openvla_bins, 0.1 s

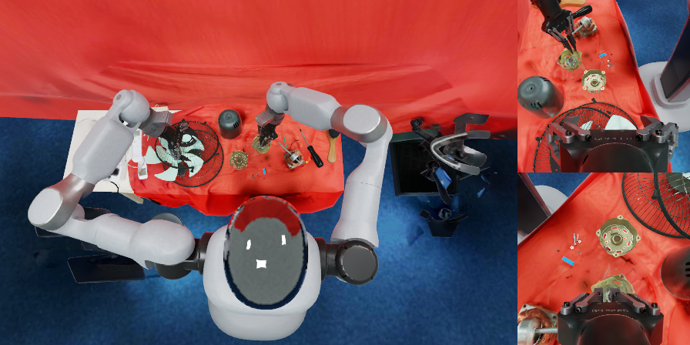R 14 -118 1318, -22 47 85, -67 -71 23, 12. L -242 -89 1159, 47 33 82, -14 94 -30, 100. Camera 1287, 0 -30 -95

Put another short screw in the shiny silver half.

129 127 129 128 128 128 28 128 128 128 128 128 128 249
